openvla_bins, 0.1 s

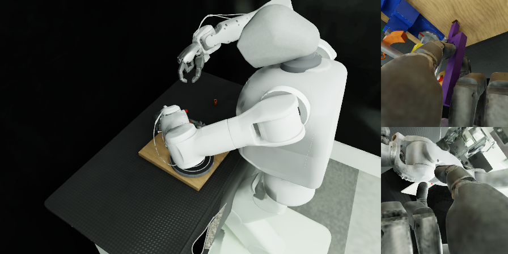R -5 -197 1223, 4 100 4, 100 -4 8, 21, tips -41 -82 195, -37 -107 193, -21 -77 97, -3 -80 91, 17 -87 79. L -102 -7 1401, 14 53 84, -83 -41 39, 10, tips -40 91 190, -39 107 190, -20 80 101, 0 82 92, 19 85 84. Camera 1086, 1 -70 -71

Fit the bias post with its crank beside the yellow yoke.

128 128 128 128 128 128 60 128 128 128 128 128 128 128 128 128 128 128 128 128 128 128 128 129 128 128 128 128 0 128 128 128 128 128 128 128 128 128 128 128 128 128 128 128
